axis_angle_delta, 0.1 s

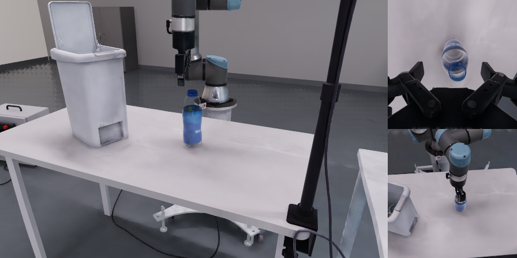R 472 353 243, 1 -3 -100, -72 -70 2, 88. Camera 1030 1127 484, -56 -72 -40, -79 61 0

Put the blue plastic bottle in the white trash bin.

position: -2.8 1.4 -1.7; rotation: 0.28 0.10 0.96 6.2; gripper: 8.8
